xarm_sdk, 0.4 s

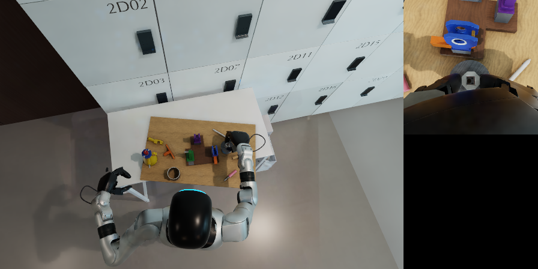R 375 -129 68, -13 48 -87, 95 30 2, 21, tips -26 71 135, -26 99 127, -55 42 57. L 152 287 134, 21 -80 -56, 97 23 3, 29, tips 27 63 128, 31 101 127, 56 43 50. Camera -14 -21 1181, 36 2 -93, 8 -100 1
right.set_servo_cartesian([374.9, -129.1, 68.0, 178.6, -29.7, 108.0])
right.set_gripper_position(191)
right.move_thumb(-26.5, 71.0, 134.5)
right.move_index(-26.5, 98.6, 126.5)
right.move_middle(-55.4, 41.8, 56.7)
left.set_servo_cartesian([152.5, 287.1, 134.4, 177.0, 55.7, 100.9])
left.set_gripper_position(257)
left.move_thumb(26.5, 63.0, 128.3)
left.move_index(31.5, 101.3, 127.1)
left.move_middle(56.3, 42.6, 50.0)

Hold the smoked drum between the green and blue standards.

right.set_servo_cartesian([375.2, -131.8, 89.8, 178.7, -29.7, 108.0])
right.set_gripper_position(0)
left.set_servo_cartesian([152.5, 286.9, 134.4, 177.0, 55.7, 100.8])
left.set_gripper_position(306)
left.move_thumb(26.4, 63.3, 128.2)
left.move_index(31.4, 101.2, 127.0)
